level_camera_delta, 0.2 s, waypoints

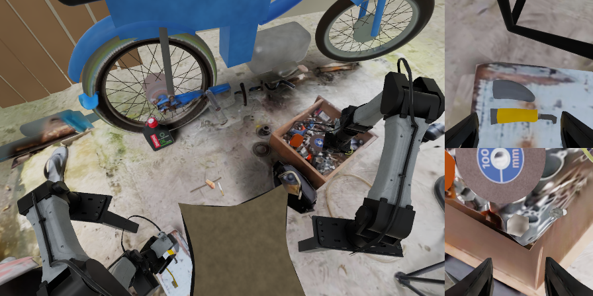R 465 821 455, 3 99 10, 94 1 -35, 44. L -246 881 49, 35 87 34, 71 -1 -70, 70. Camera 1030, -3 87 50, 100 3 0

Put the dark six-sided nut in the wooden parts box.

done
